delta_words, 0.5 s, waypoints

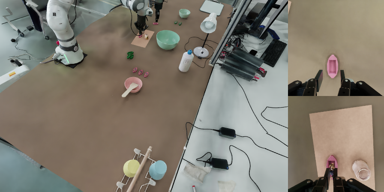R 23 843 1286, -1 100 0, 91 1 -41, 11. L 179 836 1511, 0 100 0, -3 0 100, 37. Camera 883, 5 82 57, 100 -6 0

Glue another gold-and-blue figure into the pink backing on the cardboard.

R left 1 down 6 near 1 tipaway 0 close 11 L right 0 ccw 1 close 1
